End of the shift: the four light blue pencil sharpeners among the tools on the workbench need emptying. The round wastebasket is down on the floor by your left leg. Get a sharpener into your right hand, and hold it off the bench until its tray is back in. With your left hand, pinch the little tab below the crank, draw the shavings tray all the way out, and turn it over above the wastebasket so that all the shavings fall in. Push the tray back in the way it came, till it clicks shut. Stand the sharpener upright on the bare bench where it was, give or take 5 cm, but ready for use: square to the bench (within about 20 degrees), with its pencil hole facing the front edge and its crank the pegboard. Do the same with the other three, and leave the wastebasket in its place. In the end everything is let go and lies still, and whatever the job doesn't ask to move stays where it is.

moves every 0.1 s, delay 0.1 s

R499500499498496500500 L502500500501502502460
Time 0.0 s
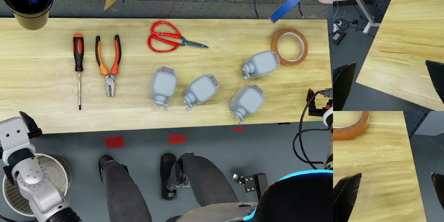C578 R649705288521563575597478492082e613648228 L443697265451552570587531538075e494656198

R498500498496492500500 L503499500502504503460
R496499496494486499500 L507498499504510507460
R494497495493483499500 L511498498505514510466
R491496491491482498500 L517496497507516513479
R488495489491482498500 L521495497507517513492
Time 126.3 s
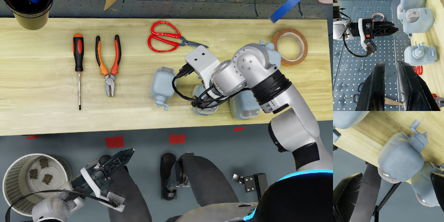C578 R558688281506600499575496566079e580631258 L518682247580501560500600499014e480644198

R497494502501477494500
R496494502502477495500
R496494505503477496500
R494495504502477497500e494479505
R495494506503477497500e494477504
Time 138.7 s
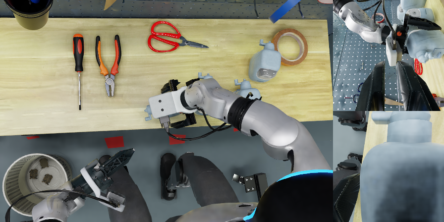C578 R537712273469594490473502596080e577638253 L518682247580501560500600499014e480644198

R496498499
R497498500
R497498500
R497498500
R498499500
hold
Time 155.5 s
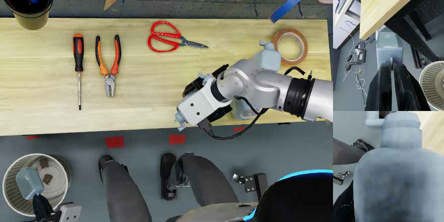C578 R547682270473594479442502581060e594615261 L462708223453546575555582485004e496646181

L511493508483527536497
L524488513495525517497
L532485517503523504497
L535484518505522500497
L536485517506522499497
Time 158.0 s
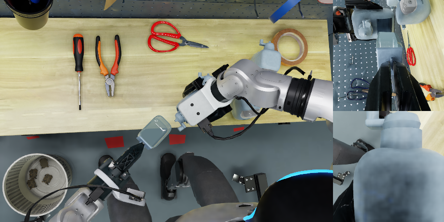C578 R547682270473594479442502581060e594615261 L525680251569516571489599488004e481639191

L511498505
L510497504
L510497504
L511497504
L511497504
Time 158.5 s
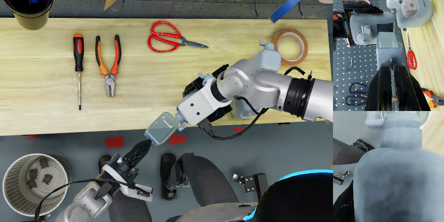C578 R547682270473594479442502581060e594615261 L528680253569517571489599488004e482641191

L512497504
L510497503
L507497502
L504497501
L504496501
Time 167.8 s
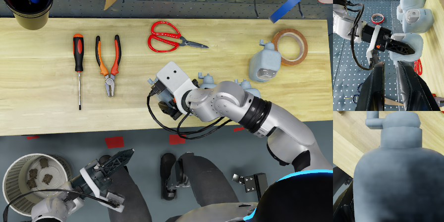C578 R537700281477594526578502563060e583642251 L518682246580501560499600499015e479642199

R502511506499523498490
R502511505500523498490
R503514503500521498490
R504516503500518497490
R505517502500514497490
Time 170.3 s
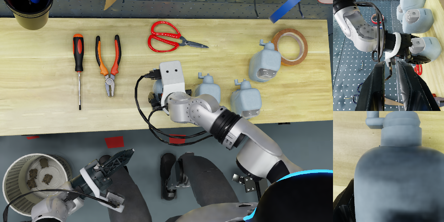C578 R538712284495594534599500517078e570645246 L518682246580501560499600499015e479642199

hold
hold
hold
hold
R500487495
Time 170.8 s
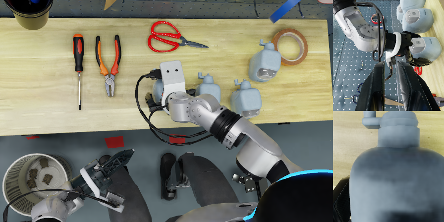C578 R538711284495594533599499517080e573646245 L518682246580501560499600499015e479642199

R501475491
R498457484
R497445481
R498447483
R499455485
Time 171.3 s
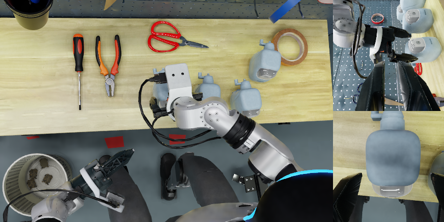C578 R539694277495594534598499517080e579650243 L518682246580501560499600499015e479642199

R500474491
R501489495e499505494
R502498498e498504494
hold
R502499501
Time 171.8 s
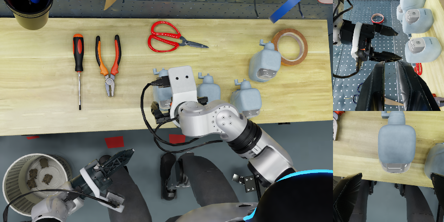C578 R539689276494594533598500518080e579651242 L518682246580501560499600499015e479642199

hold
hold
hold
hold
hold
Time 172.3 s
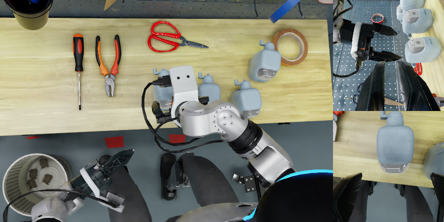C578 R539689276494594533599500517080e579651241 L518682246580501560499600499015e479642199

hold
hold
hold
hold
hold
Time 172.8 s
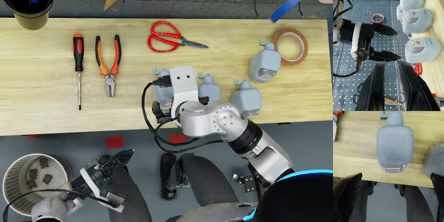C578 R539689276494594533598500517080e579651241 L518682246580501560499600499015e479642199

hold
hold
hold
hold
hold
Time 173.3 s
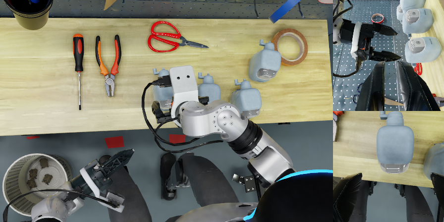C578 R539689276494594533598500517080e579651241 L518682246580501560499600499015e479642199

hold
hold
hold
hold
hold
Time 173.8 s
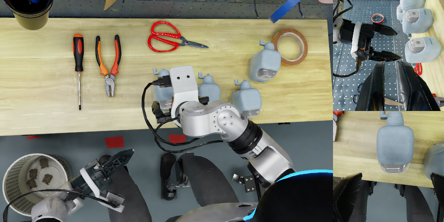C578 R539689276494594533598500517080e579651241 L518682246580501560499600499015e479642199

done
